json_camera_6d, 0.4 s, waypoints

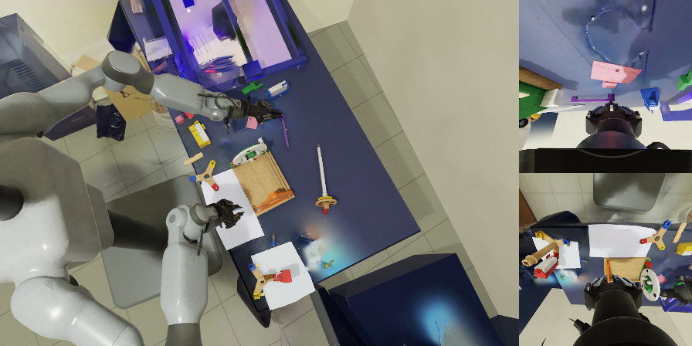R -61 128 1175, 44 0 90, -46 -86 23, 18. L 90 -236 1416, 85 6 52, -8 -97 23, 10. Camera 1344, 0 -25 -97
{"right": {"position": [-0.061, 0.128, 1.175], "rotation": [-0.773, 0.513, 0.374, -0.460, -0.859, 0.227], "gripper": 0.018}, "left": {"position": [0.090, -0.236, 1.416], "rotation": [-0.513, 0.239, 0.824, -0.077, -0.969, 0.233], "gripper": 0.010}}

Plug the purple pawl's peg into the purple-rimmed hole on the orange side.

{"right": {"position": [-0.058, 0.116, 1.159], "rotation": [-0.674, 0.584, 0.453, -0.580, -0.798, 0.166], "gripper": 0.038}, "left": {"position": [0.085, -0.235, 1.373], "rotation": [-0.504, 0.273, 0.819, -0.063, -0.958, 0.280], "gripper": 0.000}}
